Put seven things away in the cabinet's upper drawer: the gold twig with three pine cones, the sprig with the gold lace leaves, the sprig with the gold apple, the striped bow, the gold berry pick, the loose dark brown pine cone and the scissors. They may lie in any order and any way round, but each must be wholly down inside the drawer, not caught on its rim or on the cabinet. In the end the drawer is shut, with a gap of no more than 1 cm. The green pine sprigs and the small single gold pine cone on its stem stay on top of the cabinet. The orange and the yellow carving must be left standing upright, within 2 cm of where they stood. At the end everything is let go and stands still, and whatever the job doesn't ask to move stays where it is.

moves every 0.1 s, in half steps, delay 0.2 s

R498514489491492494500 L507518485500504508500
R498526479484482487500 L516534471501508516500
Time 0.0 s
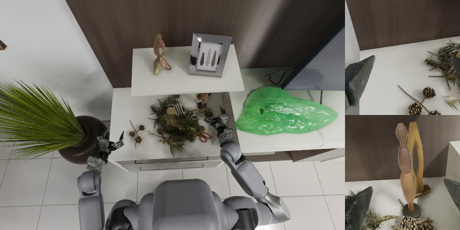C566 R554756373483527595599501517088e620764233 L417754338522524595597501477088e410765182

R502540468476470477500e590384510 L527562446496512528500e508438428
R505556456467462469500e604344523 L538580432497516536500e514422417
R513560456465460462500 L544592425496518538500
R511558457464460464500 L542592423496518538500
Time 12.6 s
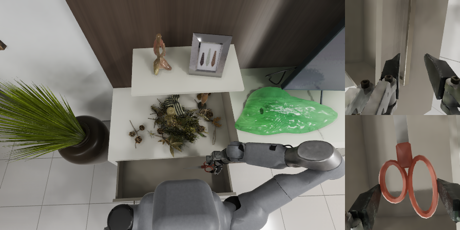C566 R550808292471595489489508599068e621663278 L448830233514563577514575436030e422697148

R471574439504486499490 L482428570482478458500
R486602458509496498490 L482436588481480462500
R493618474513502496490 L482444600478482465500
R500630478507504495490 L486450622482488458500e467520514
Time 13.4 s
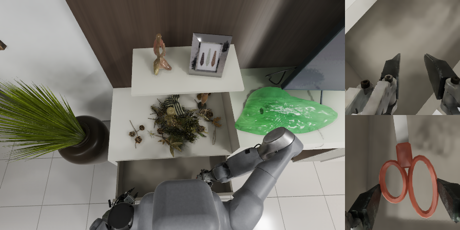C566 R542845277474597495477499597068e612698301 L439811264536572559570520432030e401689161

R500566492 L486462642467464493500e415630589
R496536497e496538497 L494456644470456498508
R496524497e501526496 L495456640474456507508
R498512498 L497458630471464511514e390438766
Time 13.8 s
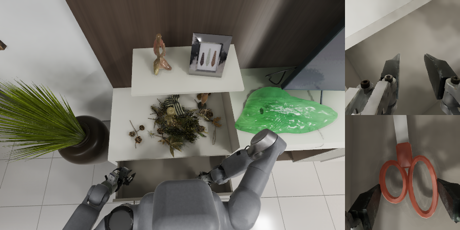C566 R543862276475597494477500597068e607713306 L435808287534582546585494448030e384708174

R498504498 L494466631465462511510e419436784
R496502499 L500476600474474509507e453462713
R496502499 L508484563484486507500e480484633
L504490529497498504500e496496552
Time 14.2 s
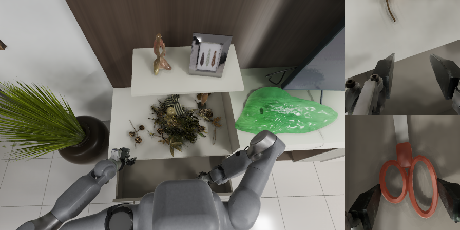C566 R543864276475597494477500597068e607716305 L434800310520590538596489474044e366707211

L499498506
L496500501
hold
hold
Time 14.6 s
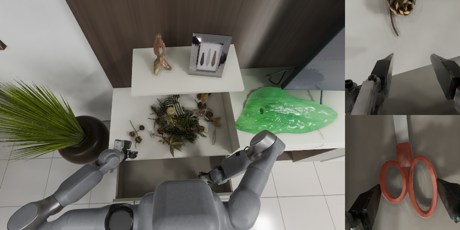C566 R542865276475597494477500597068e607716305 L435799316518592535597490478045e363705226

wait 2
R500500498500500500516 L498498508498498502500
R500500500500500500516 L499496514497496504500
R500500500500500500514 L501490525497496505500
R500500500500500500505 L502488529495496505500
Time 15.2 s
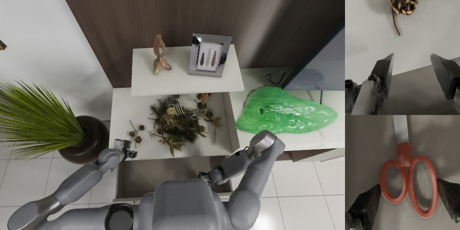C566 R542865276475596493477500597073e607716305 L434799317516593534597491479045e363705228

R504466501 L501486535495496505505
R510434502 L497488534495496505505
R510406512502504502500 L497488534495494505506
R505396517499506504500 L498488532495494505500
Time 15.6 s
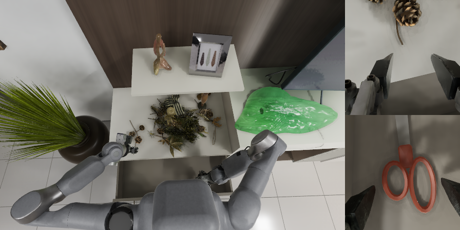C566 R543861275474596493477501597082e609712304 L435797322512595530598493483048e364703238

R497386524499508506500 L499488535495494505505
R489380533498510510500 L499486535495494505500e515466558
R485378536500512512500e565412409 L499486535495494505505e517460556
R486378542500514512500e566424395 L495488534495494507500
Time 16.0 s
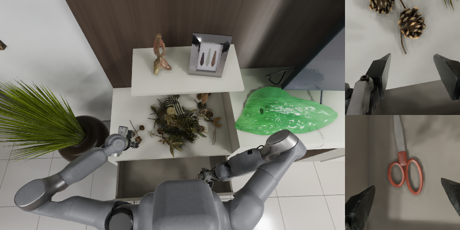C566 R543843277472596492480502598082e616697298 L434795327508596527599496487052e365700247

R480386551502516511500 L496490528495496505500
R475394564506516509500 L498492522497496504500
R471406572511516508500 L498496512
R467414581513518507500 L501498506e508474510
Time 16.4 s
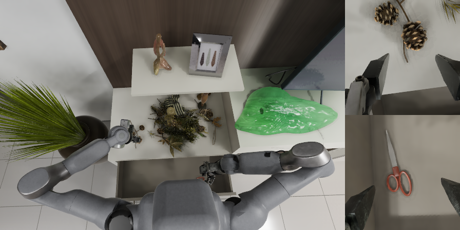C566 R539817285463593493490504599082e628680279 L434793333503597523600499491057e368694258

R461424592515520505492 Le507470507
R455432601517520505492
R453442605518518504490
R456450607518518504494
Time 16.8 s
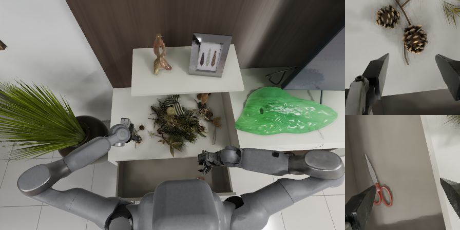C566 R532801301459591506505496600079e630675272 L434792334502597522600500492057e370690260

R454460607514518503492 Le507476505
R454466607512518502494e447470561 Le509470506
R451474611512516502500e438472565
R453480613512514502500
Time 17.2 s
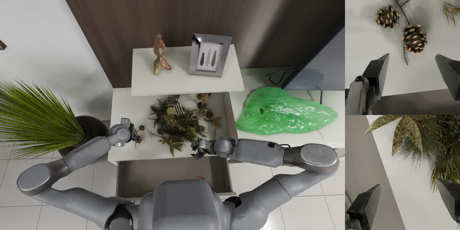C566 R523791322458588521520487597069e625673279 L434792334502597522600500492057e370688260

R451490615509512504500
R449496614507512505500 Le509472506
R450500617507512505500 Le511466508
R450502617507512504500
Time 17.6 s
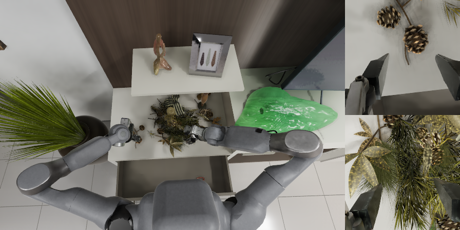C566 R513788345458585531531481593066e613670292 L434792334502597522600500492057e371687260

R450504617505512503500
R448504616505510505500
R461502594505508505500 Le513468507
R471502572504508503500 Le515464509
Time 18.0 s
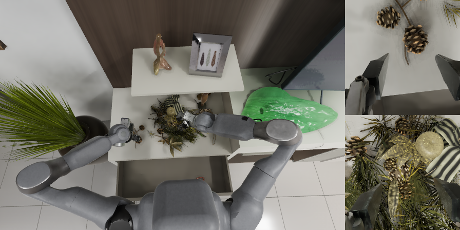C566 R503788368458583538539479590066e601673303 L434792334502597523600500492057e372683261

R485502536
R496502511
hold
hold
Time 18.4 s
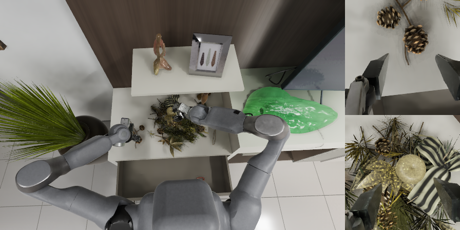C566 R497788379458581541543478588066e594676309 L434792335502597523600500492057e373680262

hold
hold
hold
hold
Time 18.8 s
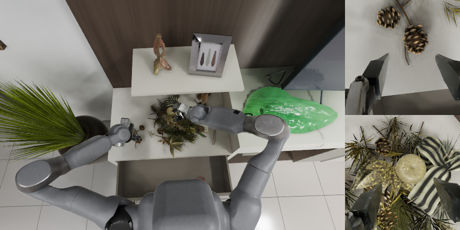C566 R497788379458581541543478588066e594676309 L434792334502597523600500492057e373679262

hold
R498516510 L505516503
R495530517 L509534506
R487550524 L509558508500502500500
R486564530 L510572510e526502552
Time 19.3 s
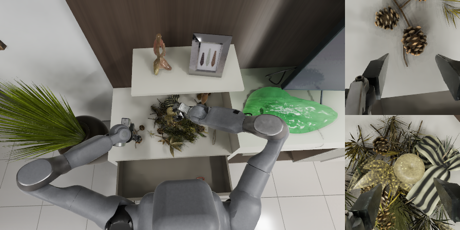C566 R497790381458581541543478587066e593678310 L435794335502597523600500492057e374679264

R482564527 L507572507e530500555
R479558524 L498566508
R478544520 L496554509
R480536516 L498546508
